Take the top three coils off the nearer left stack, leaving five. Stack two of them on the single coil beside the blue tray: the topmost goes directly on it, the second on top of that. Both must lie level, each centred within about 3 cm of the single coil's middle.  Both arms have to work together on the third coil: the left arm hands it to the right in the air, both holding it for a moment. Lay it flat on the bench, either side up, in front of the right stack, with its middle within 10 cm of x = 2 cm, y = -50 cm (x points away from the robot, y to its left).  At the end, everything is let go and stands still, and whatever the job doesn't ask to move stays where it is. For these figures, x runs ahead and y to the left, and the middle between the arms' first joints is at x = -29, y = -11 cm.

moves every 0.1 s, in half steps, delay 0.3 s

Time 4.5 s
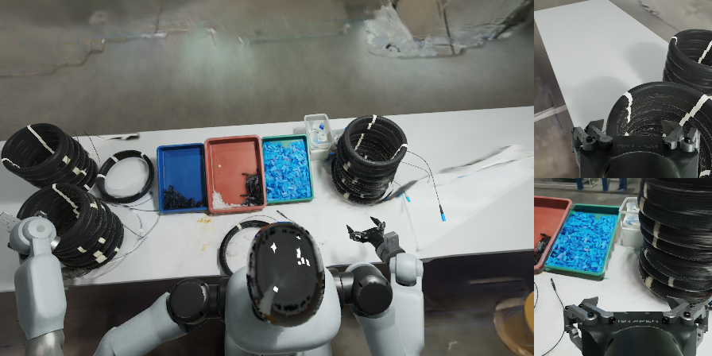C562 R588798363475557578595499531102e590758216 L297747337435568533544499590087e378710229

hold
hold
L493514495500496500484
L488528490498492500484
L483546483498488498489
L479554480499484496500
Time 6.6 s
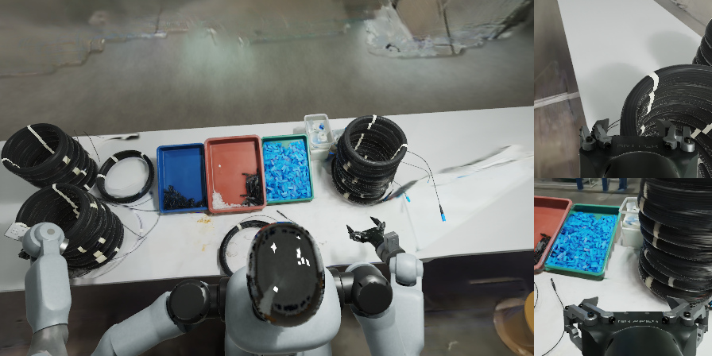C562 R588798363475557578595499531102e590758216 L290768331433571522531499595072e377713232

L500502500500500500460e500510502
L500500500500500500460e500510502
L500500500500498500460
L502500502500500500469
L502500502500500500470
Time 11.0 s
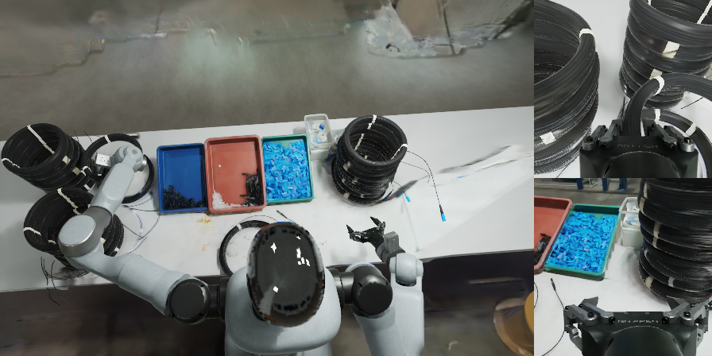C562 R588798363475557578595499531102e590758216 L322790405430570513501483599031e373708309

L489556504
L489544504e514512525
L487532504e513508521
L485510503
L485508505
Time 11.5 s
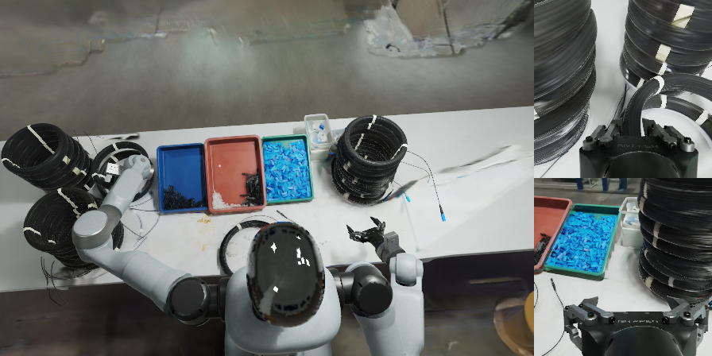C562 R588798363475557578595499531102e590758216 L323809406430570513501483599031e376714316

L487512504
L489512502
L489506504
L489504506
L489504504
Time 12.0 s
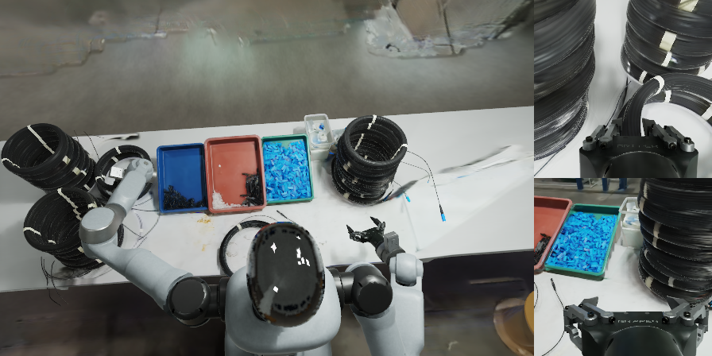C562 R588798363475557578595499531102e590758216 L323816406430570513501484599031e378716319

L489502504
L489502504
L489502504
L489496504
L487492504
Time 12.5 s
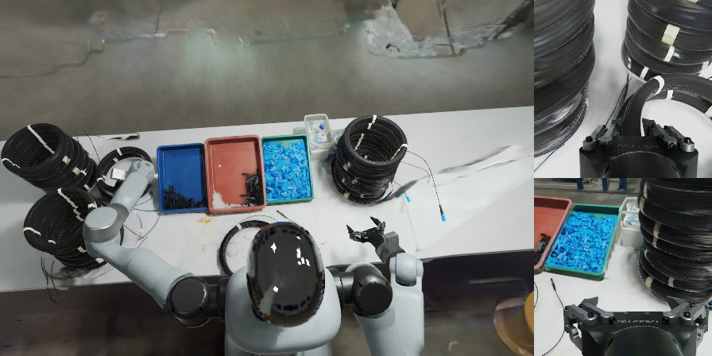C562 R588798363475557578595499531102e590758216 L323819407430570513501483599031e379718320

L489490504
L489490502
L489490502
L489490502
L489492502
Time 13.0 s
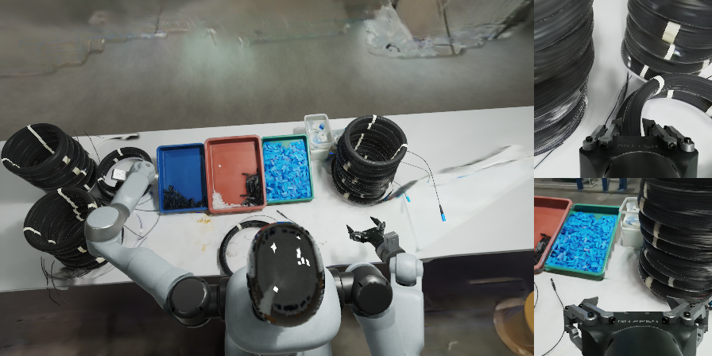C562 R588798363475557578595499531102e590758216 L323821407430570513501483599031e380718321

L492494501
L494494501
L498496502
hold
hold
hold
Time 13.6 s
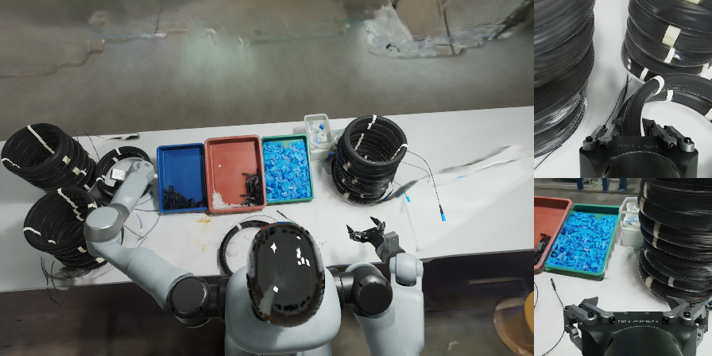C562 R588798363475557578595499531102e590758216 L322820407429570513500482598031e379718321

hold
L494510497
L489520496
L487530492500498498490
L493532493
L494524497
L497522495
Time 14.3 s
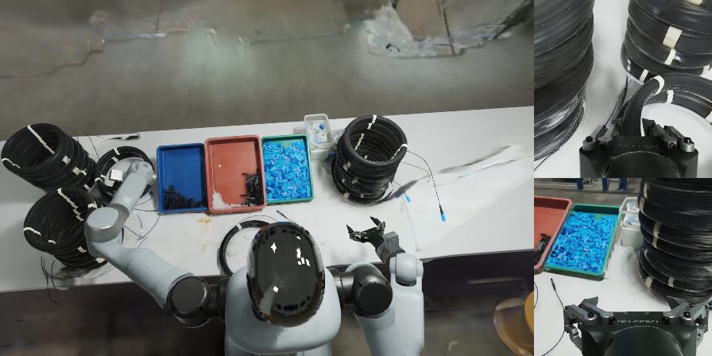C562 R588798363475557578595499531102e590758216 L320821407429569513500481598031e380719321

L497518495
L499516494
L502516498
L504518499
L505518497
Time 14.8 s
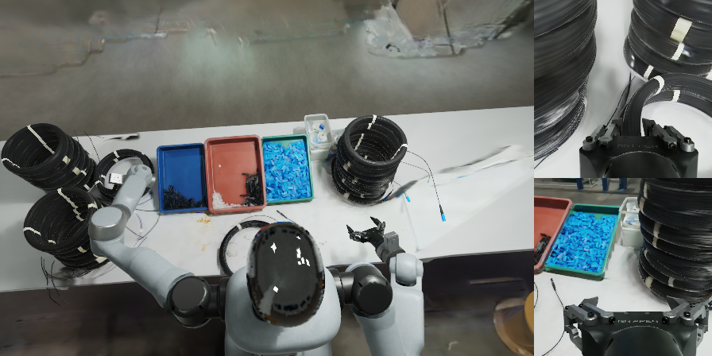C562 R588798363475557578595499531102e590758216 L318826406430570513500481598031e381721322

L501512496500500500529
L501506496500500500529
L503506494498500500524
L506512491496500497508
L506512491
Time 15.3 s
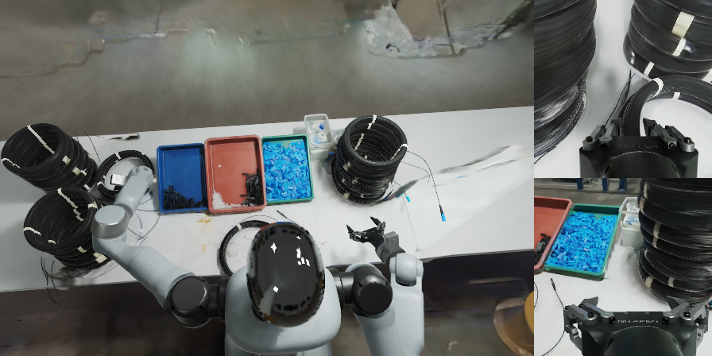C562 R588798363475557578595499531102e590758216 L318828407429570514500480598043e382721323

L506512491
L506510491
L505510493
L505506497
L502504498
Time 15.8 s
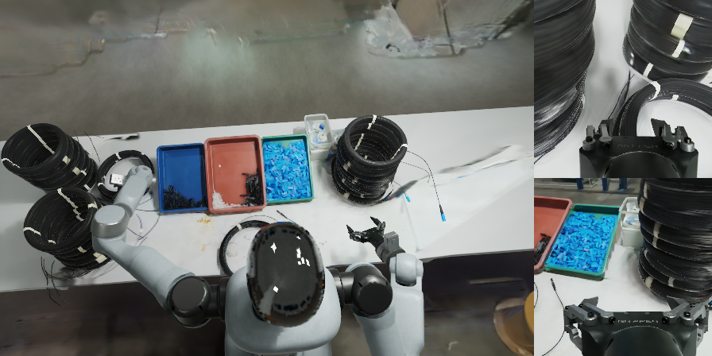C562 R588798363475557578595499531102e590758216 L318828407430570514500480598059e382721324

hold
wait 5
L500472500
L500444500
L497408504500500500500
L502394502498500502500
